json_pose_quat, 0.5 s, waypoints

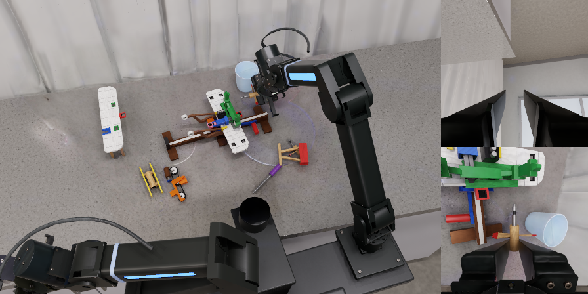R 530 -167 102, 47 6 -88, 88 4 48, 14. L 84 499 261, 23 72 -65, -95 32 1, 22. Camera -237 174 1146, 50 -14 -85, -28 -96 0
{"right": {"position": [0.530, -0.167, 0.102], "rotation": [0.155, 0.667, 0.703, 0.192], "gripper": 0.014}, "left": {"position": [0.084, 0.499, 0.261], "rotation": [0.336, -0.529, 0.739, 0.248], "gripper": 0.022}}

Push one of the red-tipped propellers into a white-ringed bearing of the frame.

{"right": {"position": [0.538, -0.141, 0.105], "rotation": [0.170, 0.656, 0.707, 0.199], "gripper": 0.000}, "left": {"position": [0.085, 0.499, 0.261], "rotation": [0.336, -0.529, 0.739, 0.247], "gripper": 0.021}}
